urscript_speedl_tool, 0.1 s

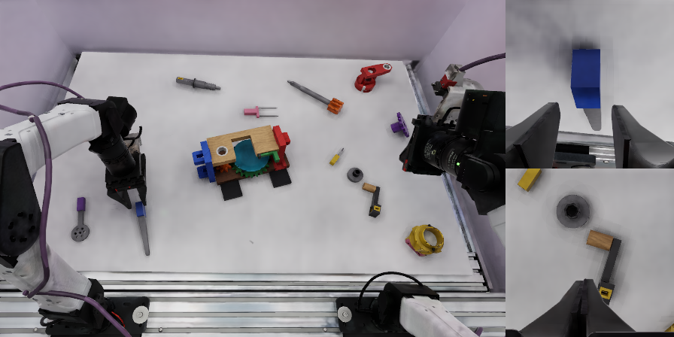R 322 487 287, 4 71 71, 100 1 -6, 0. L -261 660 247, 4 98 -17, 97 0 25, 32. Camera 704, 3 89 46, 100 -3 0

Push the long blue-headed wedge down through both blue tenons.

speedl(in_tool([0.000, 0.000, 0.000, 0.00, 0.00, 0.00]), a=5) # right
rq_move(255) # right
speedl(in_tool([0.002, 0.001, 0.032, 0.00, 0.00, 0.00]), a=5) # left
rq_move(165) # left
